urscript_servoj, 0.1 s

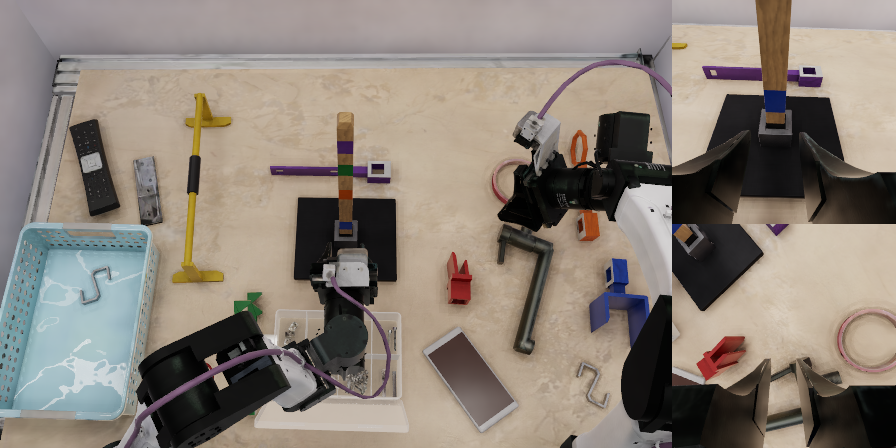R joints -6 103 76 -39 -45 -43, 398 -249 119, 37 66 -65, 76 -62 -20, 24. L joints -60 123 45 77 -60 -3, 343 3 77, 100 -1 -2, -1 -100 2, 44. Camera -7 1 983, 40 2 -92, 0 -100 -2
servoj([-0.1101, 1.7984, 1.3341, -0.6835, -0.7785, -0.7491]) # right
rq_move(185) # right
servoj([-1.0450, 2.1506, 0.7849, 1.3414, -1.0398, -0.0438]) # left
rq_move(128) # left

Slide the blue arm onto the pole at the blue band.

servoj([-0.2190, 1.6229, 1.1688, -0.7707, -0.4185, -0.4864]) # right
rq_move(186) # right
